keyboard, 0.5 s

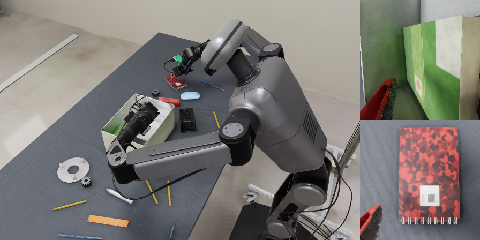R -1 1053 1465, -25 86 43, 86 0 51, 89. L -208 967 962, -39 80 45, 74 57 -36, 57. Camera 1127, 0 69 72, 100 0 0

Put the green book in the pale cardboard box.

L> d15 f47 s7 k11 l23 z23
